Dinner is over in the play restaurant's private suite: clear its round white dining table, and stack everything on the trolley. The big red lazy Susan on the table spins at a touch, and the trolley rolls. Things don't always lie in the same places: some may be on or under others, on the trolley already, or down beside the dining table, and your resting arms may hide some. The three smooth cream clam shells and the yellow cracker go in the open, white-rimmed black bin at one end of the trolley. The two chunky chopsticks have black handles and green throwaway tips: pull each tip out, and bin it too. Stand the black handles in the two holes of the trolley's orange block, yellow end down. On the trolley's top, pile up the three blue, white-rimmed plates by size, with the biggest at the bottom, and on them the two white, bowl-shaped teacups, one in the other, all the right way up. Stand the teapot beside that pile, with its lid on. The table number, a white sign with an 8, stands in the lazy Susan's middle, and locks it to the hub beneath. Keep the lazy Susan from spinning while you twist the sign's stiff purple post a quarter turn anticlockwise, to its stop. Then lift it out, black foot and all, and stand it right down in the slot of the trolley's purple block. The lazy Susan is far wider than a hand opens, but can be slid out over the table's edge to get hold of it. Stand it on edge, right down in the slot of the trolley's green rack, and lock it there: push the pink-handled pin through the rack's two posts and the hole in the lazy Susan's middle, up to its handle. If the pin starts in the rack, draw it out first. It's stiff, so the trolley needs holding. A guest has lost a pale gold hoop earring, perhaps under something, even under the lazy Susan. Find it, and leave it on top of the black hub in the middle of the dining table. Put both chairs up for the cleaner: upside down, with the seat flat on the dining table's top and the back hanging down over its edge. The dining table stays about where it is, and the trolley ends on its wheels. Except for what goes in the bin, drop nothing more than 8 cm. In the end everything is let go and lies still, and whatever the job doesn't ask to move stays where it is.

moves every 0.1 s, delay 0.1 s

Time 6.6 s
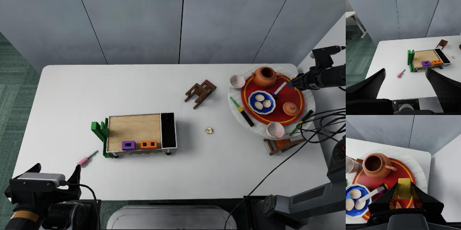C566 R607661357492588546597497523030 L427647278501555584600505496100

R439458533510502499500
R431470527507502501500
R426494513501502503500
R424510504497502504500
R426525494493502503500
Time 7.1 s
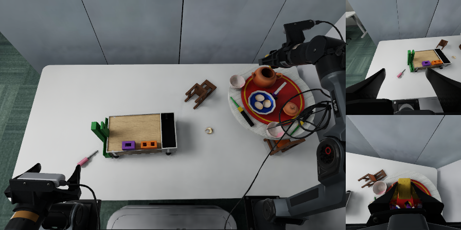C566 R579648368492584553597495522030 L427647278501555584600505496100

R427534486491501502500
R429537479491501500500
R430537475491501499500
R432535470493501498500
R433534467494501497500
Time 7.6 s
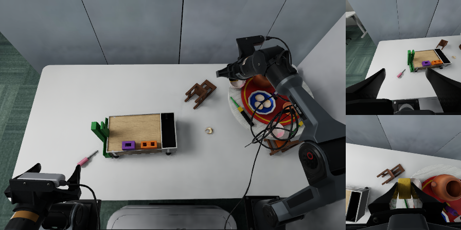C566 R548661360490590542598500522030 L427647278501555584600505496100

R435533462495501497500
R437532458496501496500
R438531455499500497500
R439530453501500497500
R439528452503499499500
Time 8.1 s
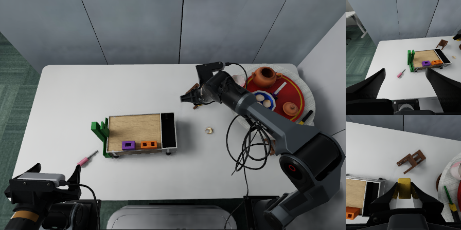C566 R521674343495593535598498522030 L427647278501555584600505496100

R439526452505498501500
R446522457506498502500
R452518461506497503500
R469519475504498503500
R483522486503499502500
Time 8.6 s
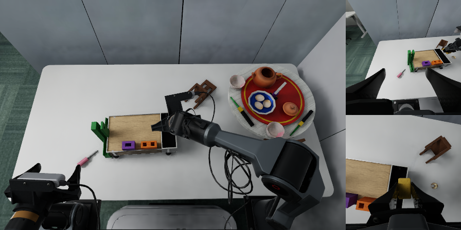C566 R499684324492591540597498524030 L427647278501555584600505496100

R493516495
R498509500
R499503501
hold
R499501500501498499514
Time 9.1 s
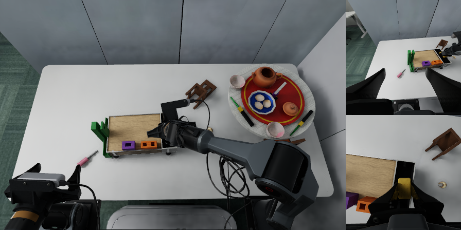C566 R496688321491591541597499523030 L427647278501555584600505496100

R500502500501498499509
hold
hold
hold
hold
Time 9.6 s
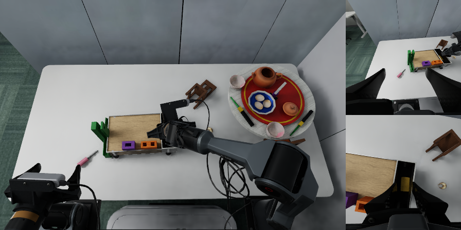C566 R496688322491591542597498525039 L427647278501555584600505496100

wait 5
R501485501
R503470502501501500500
R521459514502507500500
R538452524503514500500
R554455530504519500500
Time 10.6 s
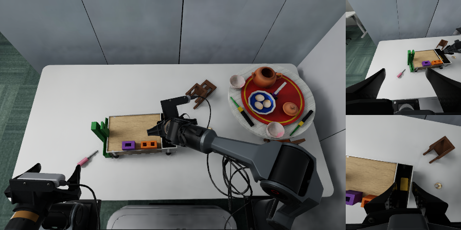C566 R498682323492590543597498523039 L427647278501555584600505496100

R564459532505521500500
R570464530506523500540
R575470527506524499540
R579476522506525498540
R581479518507525497527
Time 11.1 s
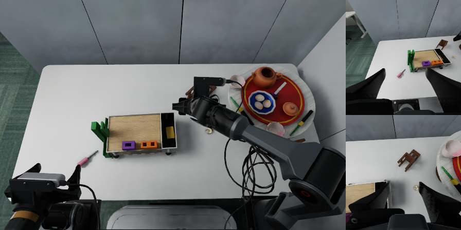C566 R523668336505586550600497495078 L427647278501555584600505496100

R583481513507525497515
R583482509507525498505
R583482504508525498500
R582482500508526497500
R572484495507523497500
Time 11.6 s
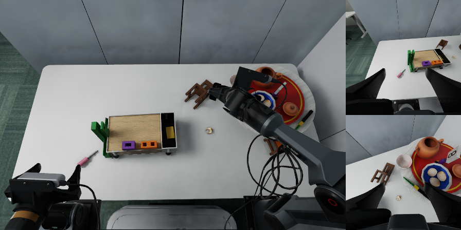C566 R554661342524581554593497463099 L427647278501555584600505496100

R562486493506520497500
R548489492505515498500
R538491492504512498500
R524493494503508499500
R514494496502505499500
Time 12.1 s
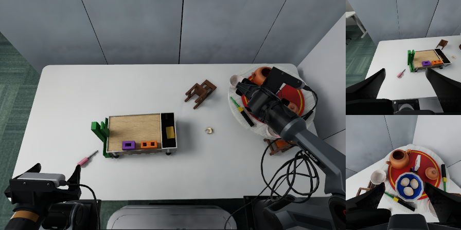C566 R575658341538576553583498444099 L427647278501555584600505496100

R509495497501503499500
R507496497
R507496497
R507496497
R506497497
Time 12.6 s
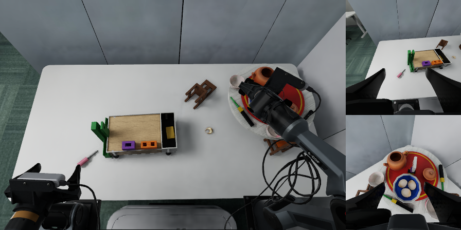C566 R576657341539575553581498442099 L427647278501555584600505496100

R503498498
hold
hold
hold
hold
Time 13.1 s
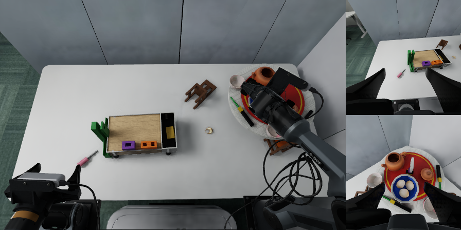C566 R578656340540575552581498441099 L427647278501555584600505496100

R500507500
R501514500500498500500
R501515500
R499513502
R497514503
R497518503
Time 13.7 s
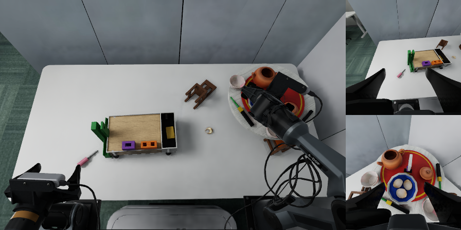C566 R579660339541575552580496441099 L427647278501555584600505496100

R497520503
R497519503
R497515503
R497512503
R497508503
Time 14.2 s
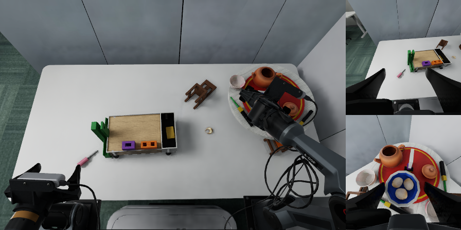C566 R579665339541575552581497441099 L427647278501555584600505496100

R497507502
R497505502
R497505502
R497505502
R497505502
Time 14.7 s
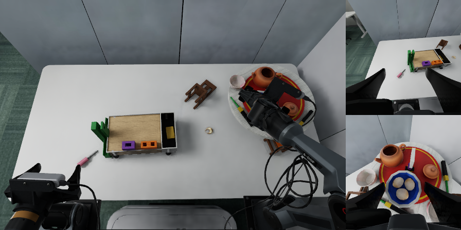C566 R579666340540575553581498441099 L427647278501555584600505496100

R498504501499499501495
R499503501500500501495
R499502500500500501492
R500501500500500500492
R500501500500500500492
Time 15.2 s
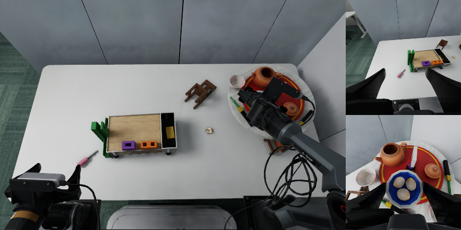C566 R578667340540575553581498442092 L427647278501555584600505496100

R500501499500500500495
R500500500500500500495
R500500499500500500506
hold
hold
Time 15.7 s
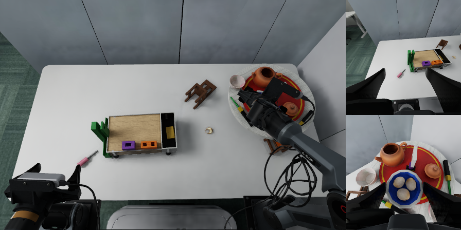C566 R578667340540575553581498442092 L427647278501555584600505496100

hold
R499484499
R498467499
R473469493499494502500
R449475487499488505500
R429489477498482507500
